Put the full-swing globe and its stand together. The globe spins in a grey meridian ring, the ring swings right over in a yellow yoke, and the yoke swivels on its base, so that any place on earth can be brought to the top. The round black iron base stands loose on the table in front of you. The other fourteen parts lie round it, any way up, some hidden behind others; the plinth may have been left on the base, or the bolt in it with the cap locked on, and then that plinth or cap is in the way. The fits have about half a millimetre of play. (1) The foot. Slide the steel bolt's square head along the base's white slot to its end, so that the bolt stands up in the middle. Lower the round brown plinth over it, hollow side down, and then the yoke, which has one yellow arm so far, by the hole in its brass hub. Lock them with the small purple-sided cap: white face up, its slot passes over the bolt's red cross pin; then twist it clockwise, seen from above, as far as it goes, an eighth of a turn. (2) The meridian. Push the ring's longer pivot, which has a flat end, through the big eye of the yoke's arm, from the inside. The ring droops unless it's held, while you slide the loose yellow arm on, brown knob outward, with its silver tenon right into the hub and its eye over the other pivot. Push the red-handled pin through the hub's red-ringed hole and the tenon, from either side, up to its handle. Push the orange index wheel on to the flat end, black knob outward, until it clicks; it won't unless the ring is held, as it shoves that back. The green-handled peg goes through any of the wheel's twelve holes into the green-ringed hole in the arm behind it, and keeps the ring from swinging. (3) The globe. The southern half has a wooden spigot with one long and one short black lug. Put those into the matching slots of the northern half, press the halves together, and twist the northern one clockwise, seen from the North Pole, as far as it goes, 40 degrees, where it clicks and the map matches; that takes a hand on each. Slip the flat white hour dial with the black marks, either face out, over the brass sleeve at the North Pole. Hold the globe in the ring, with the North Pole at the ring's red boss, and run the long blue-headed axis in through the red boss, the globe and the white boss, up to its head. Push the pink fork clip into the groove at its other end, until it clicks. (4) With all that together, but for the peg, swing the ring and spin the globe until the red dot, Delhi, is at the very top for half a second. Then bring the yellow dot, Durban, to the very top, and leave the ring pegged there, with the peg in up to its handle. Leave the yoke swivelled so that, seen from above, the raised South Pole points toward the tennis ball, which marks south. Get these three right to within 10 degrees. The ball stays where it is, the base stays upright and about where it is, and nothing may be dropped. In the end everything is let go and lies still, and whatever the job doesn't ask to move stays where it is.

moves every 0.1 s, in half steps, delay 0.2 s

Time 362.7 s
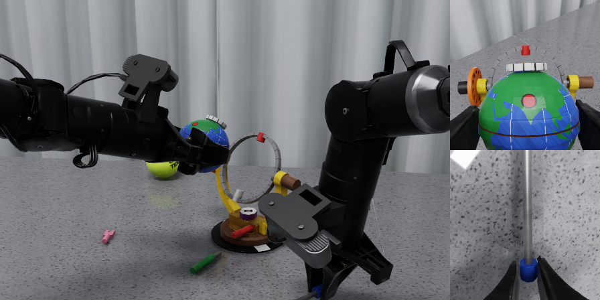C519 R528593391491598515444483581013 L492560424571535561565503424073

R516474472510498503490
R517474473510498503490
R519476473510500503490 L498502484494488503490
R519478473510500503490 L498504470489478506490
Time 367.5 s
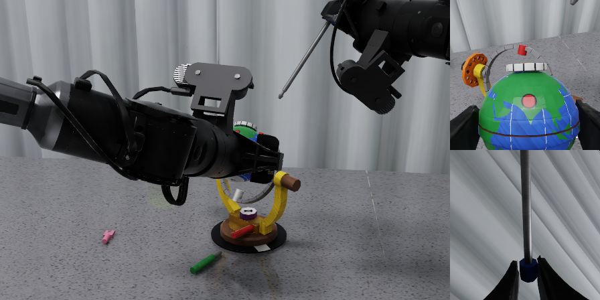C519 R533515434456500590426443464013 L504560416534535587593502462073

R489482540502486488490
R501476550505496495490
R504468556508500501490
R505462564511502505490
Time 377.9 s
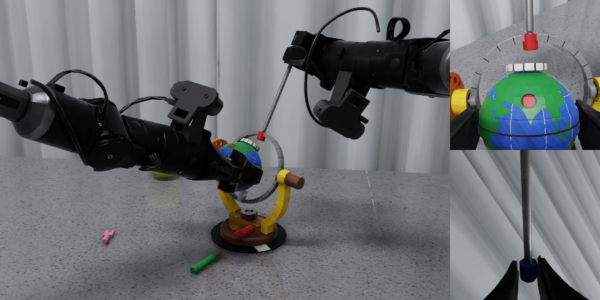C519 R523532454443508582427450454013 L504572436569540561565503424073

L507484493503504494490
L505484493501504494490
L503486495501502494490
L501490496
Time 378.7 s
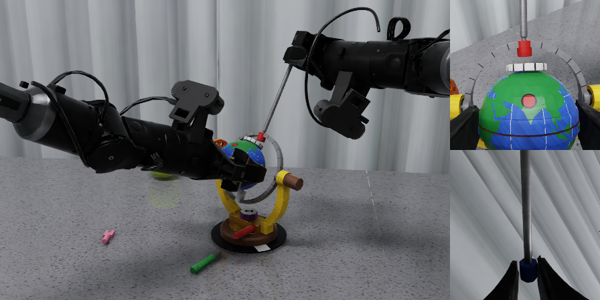C519 R524532454444508582426450454013 L505571435571537560564501423073

hold
hold
hold
hold
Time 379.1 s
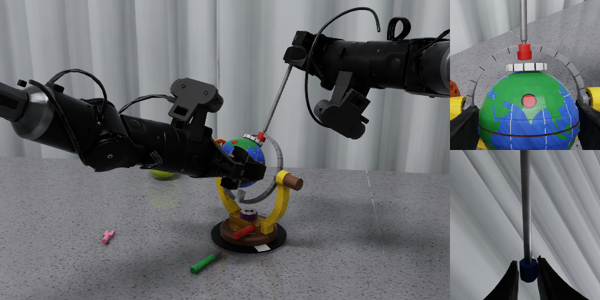C519 R524532454444508582426450454013 L505570435571537560564501423073

L500500502
L502500502502498498490
L503502504503496495490
L505502503506496497490
L506506501506496497490
L508506501503496495490
L508508501
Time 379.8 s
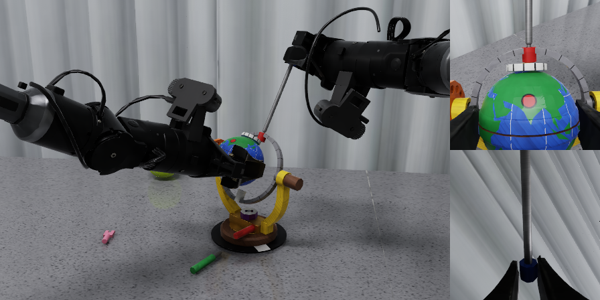C519 R524532454444508582426450454013 L504569436570534563566501425073

L508508501
L508506499
L508504499
L508504499
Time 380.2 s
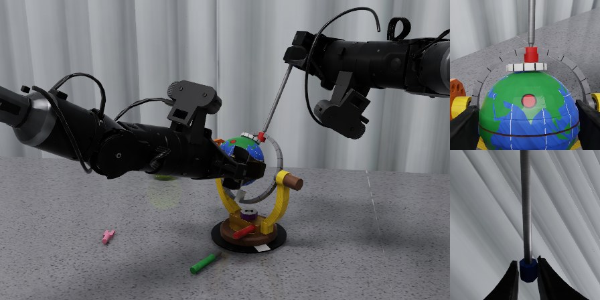C519 R524532454444508582426450454013 L504570436569533564568501427073

L508504499
L506502499
hold
hold
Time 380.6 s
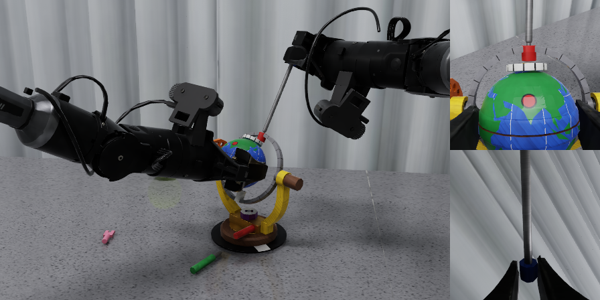C519 R524532454444508582426450454013 L505571436570533564568500426073

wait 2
L502502502
L505504503
L505504505504500497490
L507502505507498495490
L505502507507498493490
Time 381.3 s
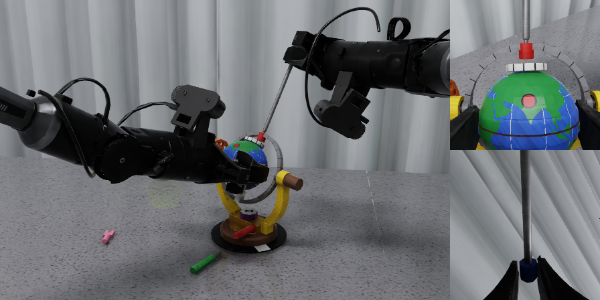C519 R524532454444508582426450454013 L506571436570533564567501426073

L505504507507498491490
L503504508507498489490
L503504508507498489490
L503504506507498489490
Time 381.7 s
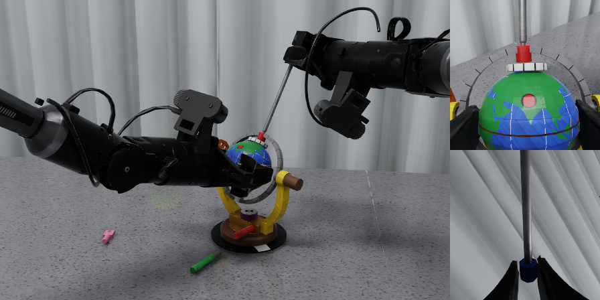C519 R524532454444508582426450454013 L507572437571527565567503426073

L503502506507498489490
L503502508509498491490
L503502508509500491490
L501500504505500493490
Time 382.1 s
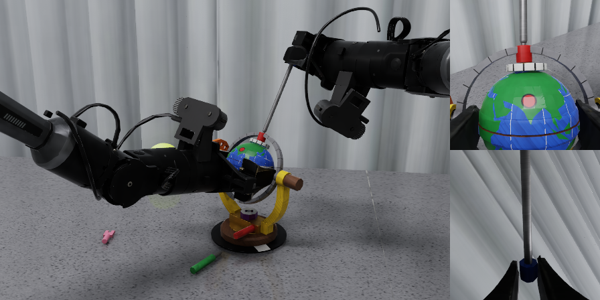C519 R524532454444508582426450454013 L508573438572520566567503426073

L496498503501498494490
L496498501
L494498503
L496498503
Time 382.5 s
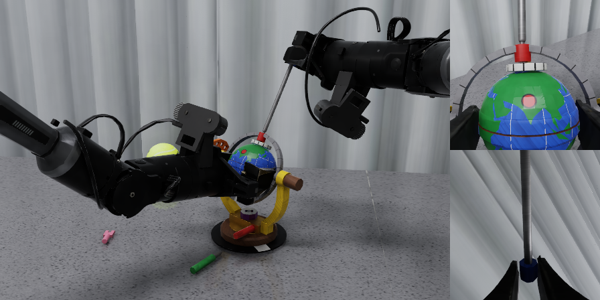C519 R524532454444508582426450454013 L509573439573516567567503426073

L496498501
L496498501
hold
hold
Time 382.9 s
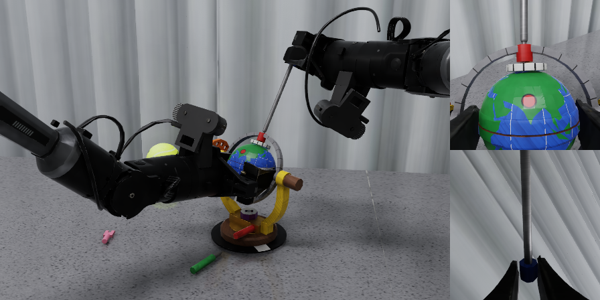C519 R524532454444508582426450454013 L509573439573516567567502426073

hold
R498504500498500500509
R498508498
R496512499
R494514497498498498500
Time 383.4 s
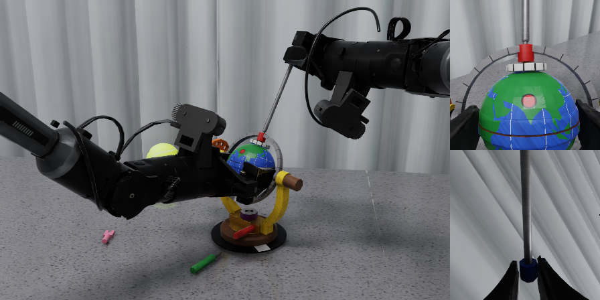C519 R524532454444508582426450454013 L509573439572516567568502426073

R492512497
R492512497500498498500
R492512497
R492510497
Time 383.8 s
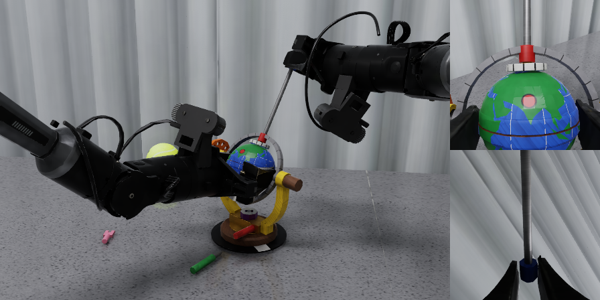C519 R524534454444509582426449455014 L509573439572516567568502426073

R494508497
R494506499
R494506499
R494506497
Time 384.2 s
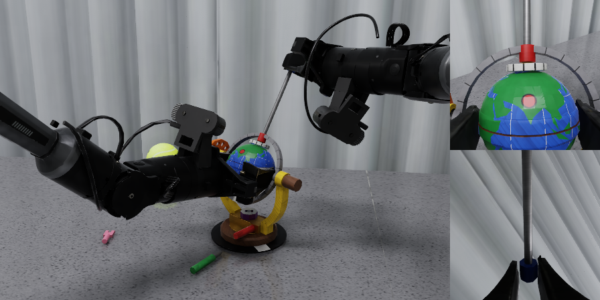C519 R523534454443509582427449455014 L509573439572516567568502426073

R496506499
R498504498
hold
hold
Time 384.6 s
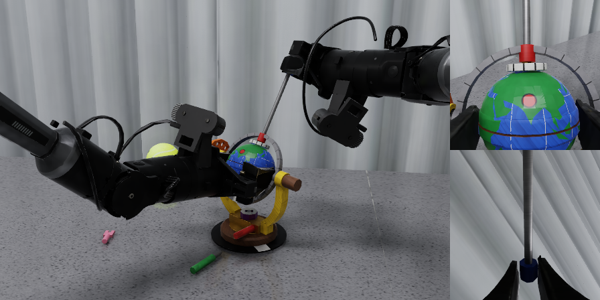C519 R523535454443510582426450454014 L509573439572516567568502426073

hold
R498506498
R493516495
R495514495
R495512495
R491518495
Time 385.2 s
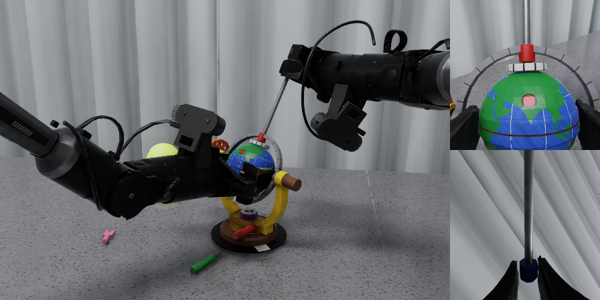C519 R522537453443509582426450454014 L509573439572516567568502426073

R491522493498498498500
R491526495
R489532493
R487538494495498497500
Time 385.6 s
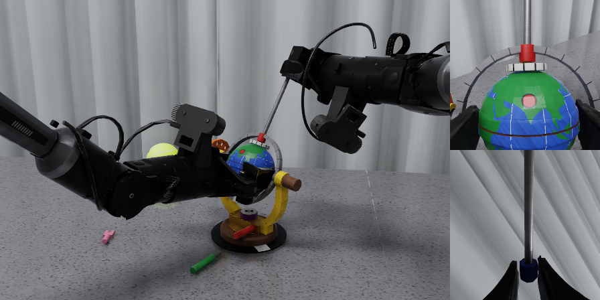C519 R523536453444508582426450454014 L509573439572516567568502427073

R487538494495498497500
R487536496494496497500
R488538498491496495500
R486538498491496495500
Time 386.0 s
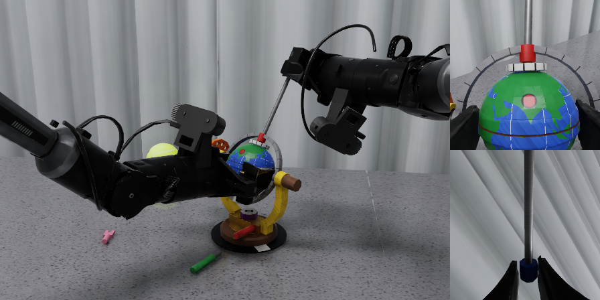C519 R523536452445506583426451454014 L509573439572516567568502427073

R488538498492496497500
R488538498491496495500
R488536498491496495500
R488534498494496497500
R488532498494496497500
R488534498494496497500
R488534498494496497500
R488534498494496497500
R488534498494496497500
R488534498494496497500
R488534498494496497500
R488534498492496497500
R490528499492496497500
R492522503492496497500
R497514505494496497500
R499510506494496497500
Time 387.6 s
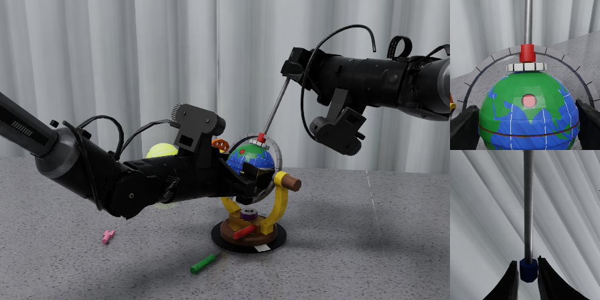C519 R523536452445506583426451454014 L509573439572516567568502426073

R501506510
R504500512
R504494512
R508488511
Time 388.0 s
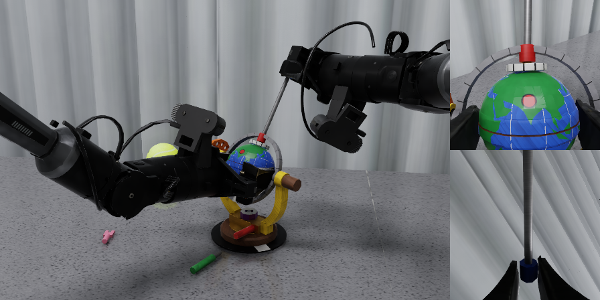C519 R522536452444509582426451454014 L509573439572516567568502426073

R507488509
R509488507
R509488507
R509486507
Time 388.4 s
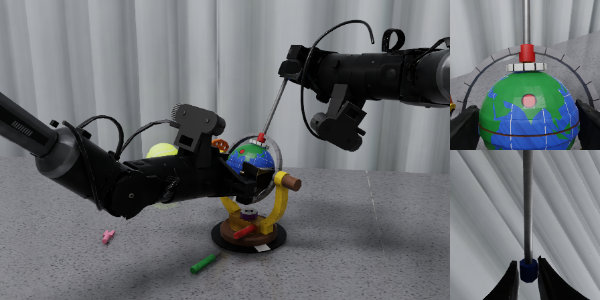C519 R522537453443511581426450455014 L509573439572516567568502427073

R509486507
R509486507
R509488505
R509488505
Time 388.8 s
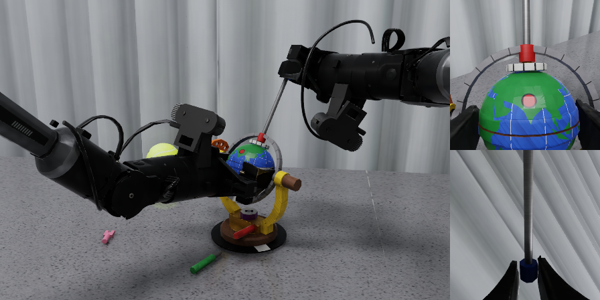C519 R522537453442512581426450454014 L509573439572516567568502427073

R508488503
R508488503
R508490503
R508490503
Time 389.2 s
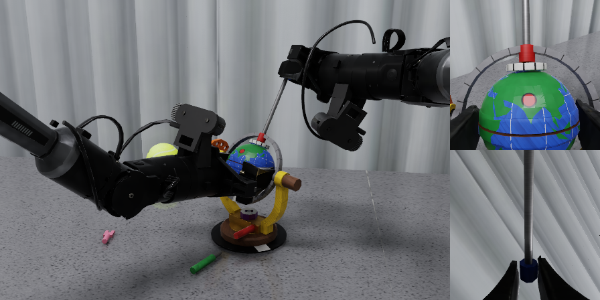C519 R522537454442511580427450454014 L509573439572516567568502427073

R506490501
R504492501
R504492499
R504494499
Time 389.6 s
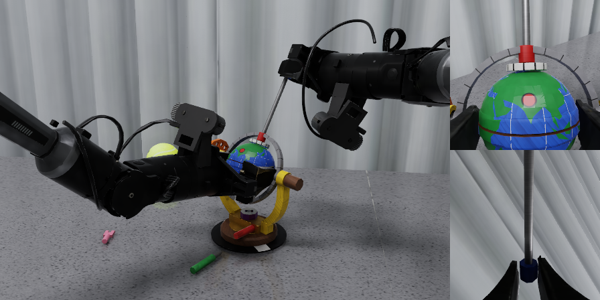C519 R522537454441511580427450453014 L509573439572515567568502427073

R504494499
R504494501
R504494499
R504494499
R502496500
R502496500
R502496500
R502496500
R502496500
R502496500
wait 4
R500498498504500497500 L500502500500500502509
R497496494505500493500 L500504500
R497500494503500494500 L500504500
R490508497
R477520495498494498500
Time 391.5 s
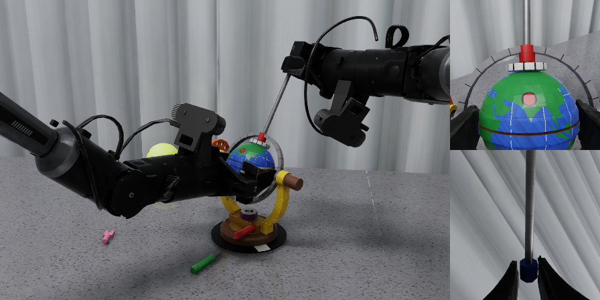C519 R524534454443509582425452454014 L509573439572516567568502426073

R469524494496492499500 L498502500
R468526490496490499500 L500502502
R468528486494490499500 L500504502
R468530484494488499500 L500504502
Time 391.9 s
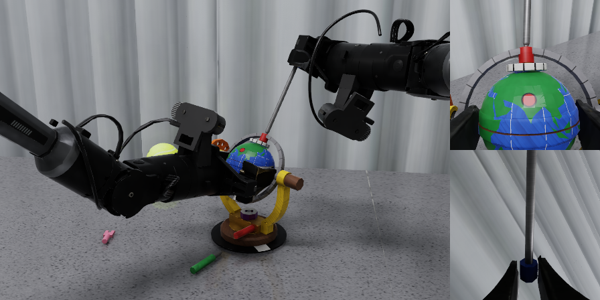C519 R525533454446508584423454455014 L509573439572515567568503426073

R470534486494488499500 L502504502
R468534488494488499500 L502504500
R469536492492488499500 L502504500
R465536493492488497500
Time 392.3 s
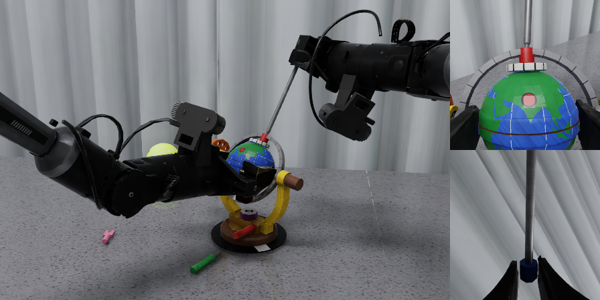C519 R526532454446507584423454455014 L509573439572515567568503426073

R462536491492488497500 L500502498
R462536489492488499500 L500502500
R464536487492488499500
R464538487494488497500
R462540489494488497500
R462538489494488497500
R464538489492488497500
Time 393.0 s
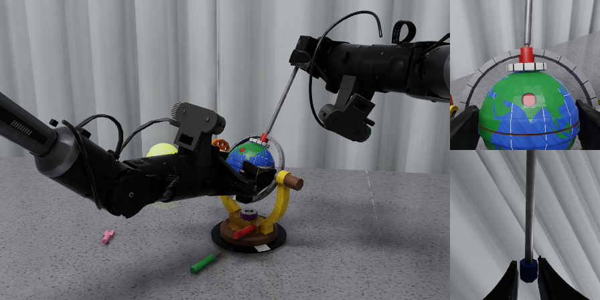C519 R526533454447507584423454455014 L509573439572515567568503426073

R464538489492488497500
R464538489492488497500
R462538489492488497500
R468532490494490499500
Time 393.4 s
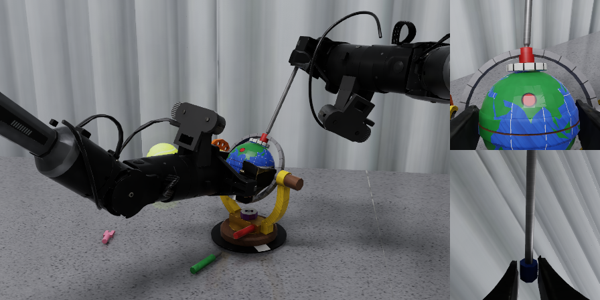C519 R526533454447507584423454455014 L509573439572515567568503427073

R477526493494490499500
R479526493494492499500
R479524495494492499500
R481522495496492499500
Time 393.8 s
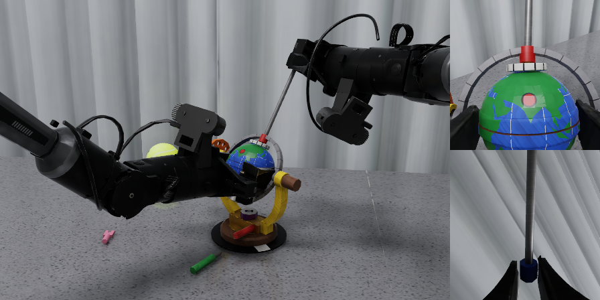C519 R525534454446508584424454455014 L509573439572516567568502427073

R483520494496494499500
R485520496497494496500
R485520496497494496500
R485520496497494496500
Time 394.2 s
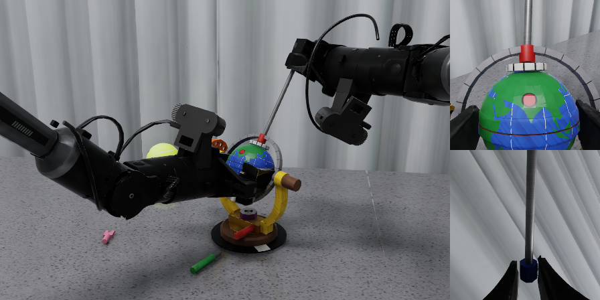C519 R524534453445508583424453455014 L509574439572516567568502427073

R485520496495494497500
R485520496495494497500
R485520496496494499500
R485520496498494498500
R486520498498494498500
R486520498497494496500
R488520498496496499500
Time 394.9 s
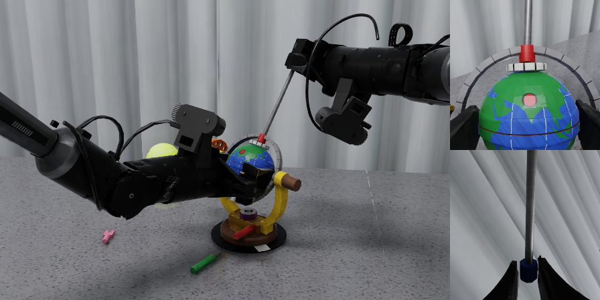C519 R524534453445508583424453455014 L509574439572516567568502427073

R488520498496496499500
R488522498496496499500
R488522498496496499500
R488522498496496499500
R488522498496496499500
R488520498496496499500
R492516499496496499500
R494512499496496499500
R496508501496496499500
R498504500
R502500502
